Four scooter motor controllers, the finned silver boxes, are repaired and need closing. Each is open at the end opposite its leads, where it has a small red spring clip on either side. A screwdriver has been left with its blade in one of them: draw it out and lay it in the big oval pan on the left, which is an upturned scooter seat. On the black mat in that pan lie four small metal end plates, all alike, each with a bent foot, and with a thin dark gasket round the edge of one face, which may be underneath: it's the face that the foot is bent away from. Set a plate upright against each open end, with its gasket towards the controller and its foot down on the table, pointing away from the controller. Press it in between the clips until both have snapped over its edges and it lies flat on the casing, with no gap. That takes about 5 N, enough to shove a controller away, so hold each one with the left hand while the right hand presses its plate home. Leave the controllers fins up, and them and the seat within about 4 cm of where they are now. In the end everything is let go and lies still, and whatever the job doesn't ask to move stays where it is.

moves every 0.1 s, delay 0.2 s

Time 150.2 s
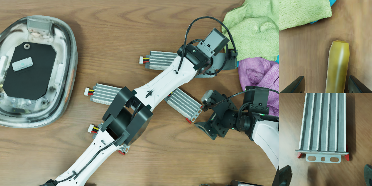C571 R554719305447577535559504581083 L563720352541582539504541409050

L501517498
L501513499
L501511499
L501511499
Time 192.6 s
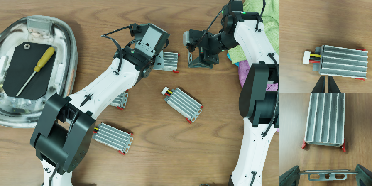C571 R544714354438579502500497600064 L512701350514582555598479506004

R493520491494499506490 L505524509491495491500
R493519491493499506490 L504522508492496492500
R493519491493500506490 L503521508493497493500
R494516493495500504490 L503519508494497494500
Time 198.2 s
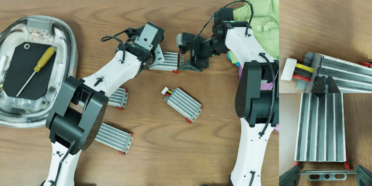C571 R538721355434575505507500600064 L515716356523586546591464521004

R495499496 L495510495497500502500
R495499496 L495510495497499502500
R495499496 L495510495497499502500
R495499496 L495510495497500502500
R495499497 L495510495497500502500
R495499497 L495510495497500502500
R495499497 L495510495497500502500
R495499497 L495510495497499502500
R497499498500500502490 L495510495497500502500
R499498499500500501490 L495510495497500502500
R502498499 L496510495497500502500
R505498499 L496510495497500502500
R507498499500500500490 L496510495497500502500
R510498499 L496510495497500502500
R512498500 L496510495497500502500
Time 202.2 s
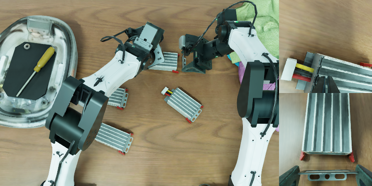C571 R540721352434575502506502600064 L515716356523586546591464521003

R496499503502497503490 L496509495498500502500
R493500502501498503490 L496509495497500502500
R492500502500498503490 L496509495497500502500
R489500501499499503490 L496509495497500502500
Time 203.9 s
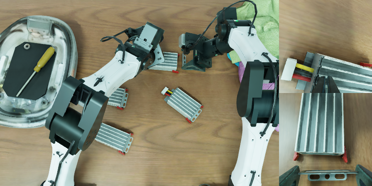C571 R540721355434575505506498600064 L515716356523586546591464521003

R486498493497499503490 L496509495497500502500
R486497493497499503490 L496509495497500502500
R487498493497499503490 L496509495497500502500
R490498494498499502490 L497509495498500502500
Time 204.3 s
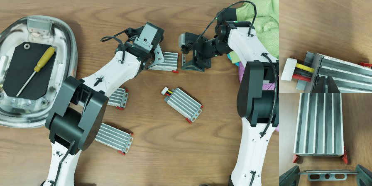C571 R539721355433574506508499600064 L515716356523586546591464521003

R495498497 L497509495497500502500
R496498498 L496509495497500502500
R496498498 L496509495497500502500
R496498498 L497509495497500502500
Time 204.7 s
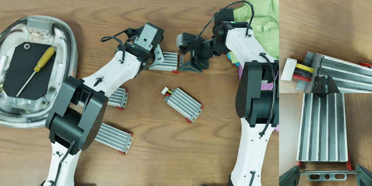C571 R537721354433574505508501600064 L515716356523586546591464521003

R496498498 L497509495498500502500
R496498498 L497509495498500502500
R496498498 L496509495497500502500
R497499499 L496509495497500502500
R497498499 L497509495497500502500
R497498499 L497509495498500502500
R497499500 L497509496498500502500
R497499500 L497509495497500502500
R498499500 L497509495497500502500
R498499500 L497509496498500502500
R498499500 L498509496
L498509496
L498509496498500502500
L498509496498500502500
R499498500 L498509496
R500498500 L498509496
R503498500 L498509496
R506498499 L498509496
R507498500500500500490 L498509496
R510498500 L498509496
R515499503 L498509496
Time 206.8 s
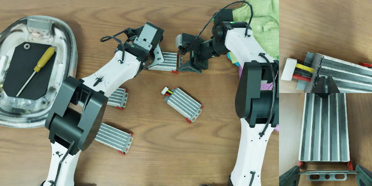C571 R536720353432573503507502600064 L515716356523586546591464521003

R518501505502502497490 L499509495
R518501506502503497490 L499509495
R519501507502503496490 L499509496
R519501506502503496490 L499509496
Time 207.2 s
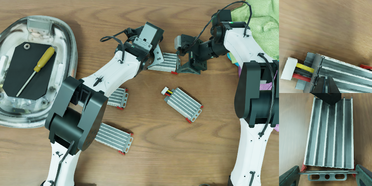C571 R535720352430572501504503600064 L514716356523586546591464522003

R519501507502503496490 L499509496
R519501507501503496490 L499509496
R518501507501503496490 L499509496
R515501506502503496490 L499509496
R512501508503502497490 L499508496
R509501505502501497490 L499508496
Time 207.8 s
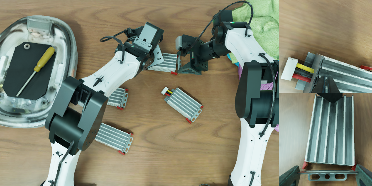C571 R536720351430572501505504600064 L514716356522586546591465522003

R505500504502501497490 L499508496
R503500504 L499508496
R501499503 L499508496
R500498502 L500507496
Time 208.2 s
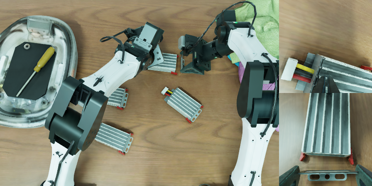C571 R539721352432573502506503600064 L514716356522586546591465522003

R500498502 L500507496
R500498501 L500507496
R500498501 L500507496
R499498501 L500507496
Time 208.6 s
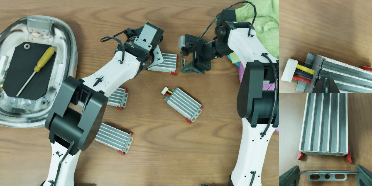C571 R539721352433574503507502600064 L514716356522586546591465522003

R499498500 L500507496
L500507496
L500507496
L500507496
L500507496
L500507496
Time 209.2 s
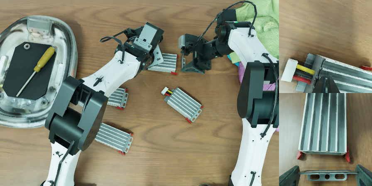C571 R539720353433574503507502600064 L514716356522586546591465522003

R499500498499499501490 L500507496
R498500495500498502490 L500507496
R498500494500497502490 L500507496
R497500491500497503490 L500507496
R497500492500497503490 L500507496
R498501492499497502490 L500507496
R497503493499498502490 L500507496
R496503494 L500507496
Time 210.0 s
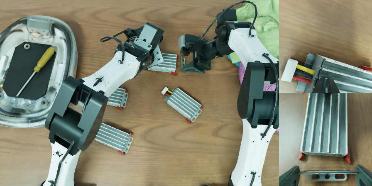C571 R539719352432573503506501600064 L514716356522586546591465522003

R493503493498498502490 L500507496
R492504493498499502490 L500507496
R490504493498499502490 L500507496
R488504493498499502490 L500507496
R488503493497499502490 L500507496
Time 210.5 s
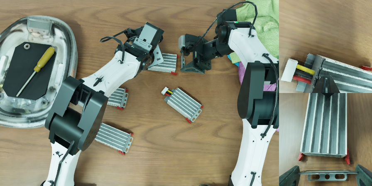C571 R539719353432573504505500600064 L514716356522586546591465522003

R488503494497498502490 L500507496
R490503495497499502490 L500507496
R491503496498499502490 L500507496
R490503496498501502490 L500507496
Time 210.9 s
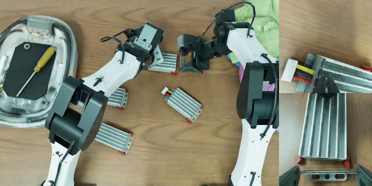C571 R537719353432573504506500600064 L514716356522586546591465522003

R490504495498502501490 L500507496
R490505491496503501490 L500507496
R491504490495502501490 L500507496
R491504490495501501490 L500507496
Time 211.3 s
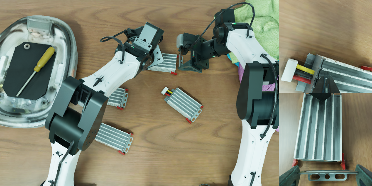C571 R537719354431572507508498600064 L514716356522586546591465522003

R491505491496500501490 L500507496
R492505491497499501490 L500507496
R492505490497498501490 L500507496
R492504492498498501490 L500507496
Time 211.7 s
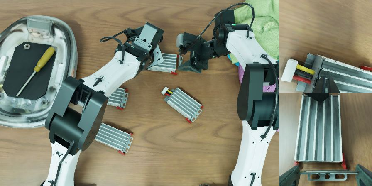C571 R537719354431572508511500599064 L514716356522586546591465522003

R493503494 L500507496
R493502495 L500507496
R493501496 L500507496
R494501496 L500507496
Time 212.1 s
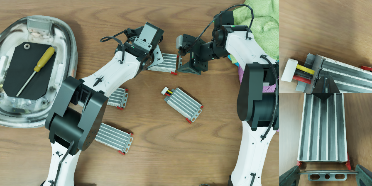C571 R536720353432573507511501599064 L514716356522586546591465522003

R494501497 L500507496
R494501497 L500507496
R494500497 L500507496
R495500497 L500507496
R495500497 L500507496
R495500498 L501507496
R495499499 L501507496
R496499499 L501507496
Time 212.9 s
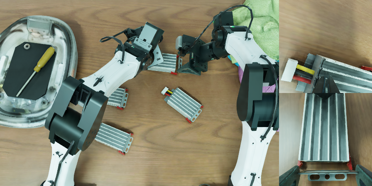C571 R536721352432573506511501599064 L514716356522586546591465522003

R497499500 L502507496
R507500504 L503507496
R508500504 L503507496
R508500504 L503507496
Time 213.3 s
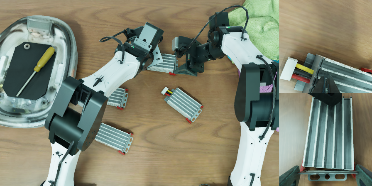C571 R533720351431572504508502600064 L513716356520586547591466523003

R504499502 L503507496
R501498501500500500490 L503507496497501499500
R504498498 L503507496497501499500
R507498499 L503507496
R510498498 L503507496
R512498498 L503507496
R515499498 L503507496
R515500499 L503507496
R517501499 L503507496
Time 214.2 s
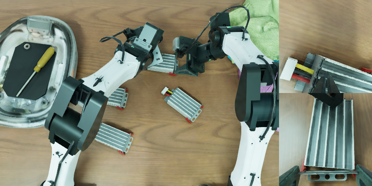C571 R533720350429570504507501600064 L513716356520586547591466523003

R519501499500502497490 L503507496
R518502500500502496490 L503507496
R516503499499502495490 L503507496
R516503500500502495490 L503507496
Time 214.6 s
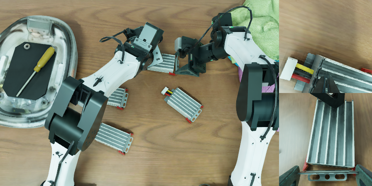C571 R534719350427569503506501600064 L513716356520586547591466523003

R516503501500502495490 L503507496
R516503500500502495490 L503507496
R515503500500502495490 L503507496
R514503500499502495490 L503507496
R512503501500502495490 L503507497
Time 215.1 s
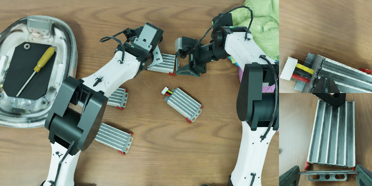C571 R534719350427568503505502600064 L513716356520586547591466523003

R509502503501501496490 L503507497
R504500503502500497490 L503507497
R501498503 L503507497
R500497503 L503507497
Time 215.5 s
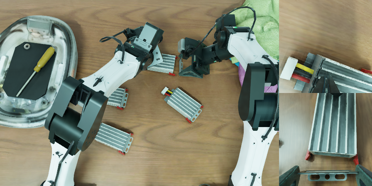C571 R537720349429571502507504600064 L513716356520586547591466523003

R499497502 L503507497
R499498502 L503507497
R499499501 L503507497
L503507497
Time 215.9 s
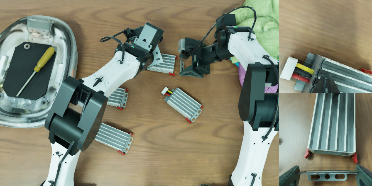C571 R538720349430572503507503600064 L513716356520586547591466523003

L503507497
L503507497
L503507497
L503507497
R498499501 L503507497
R497499501501501500490 L503506497
R497499501 L503506497
R496499498500502499490 L503506497
R495502496498502499490 L503507497
R494504495497502499490 L503507497
R491505496496501500490 L503507497
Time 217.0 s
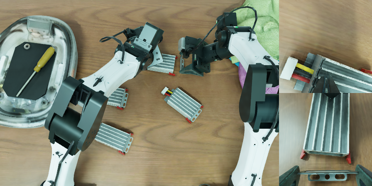C571 R538719351431572506508499600064 L513716356520586547591466523003

R489505495496501500490 L503506497
R487504496497501500490 L503507497
R487505497 L503506497
R489505496496500500490 L503507496
